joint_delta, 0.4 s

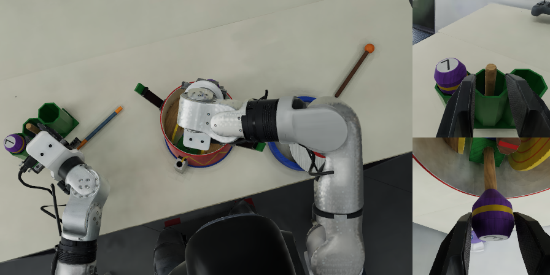R joints -124 -34 107 -4 1 19 72, 341 -40 165, 47 -23 -85, 42 91 -1, 36. L joints -16 45 -7 -17 -60 21 61, 350 303 118, 80 54 -27, 56 -83 -1, 27. Camera 86 30 932, 21 -5 -98, -24 -97 0

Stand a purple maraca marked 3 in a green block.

R517508507494489515488464 L500500500500500500500501
